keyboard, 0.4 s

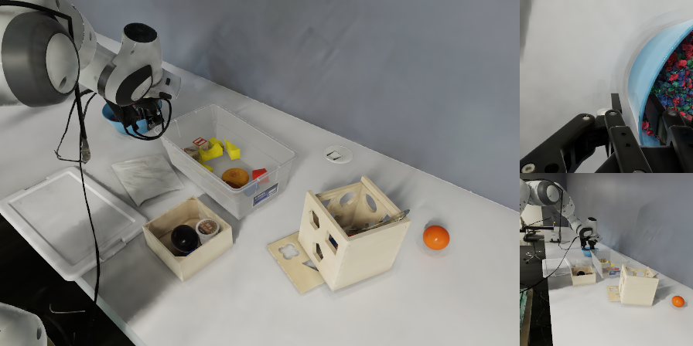R -327 612 954, -21 90 39, -62 -42 66, 29. Camera 661, 0 64 76, 100 1 0

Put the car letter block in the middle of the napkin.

> d6 r25 s11 x2
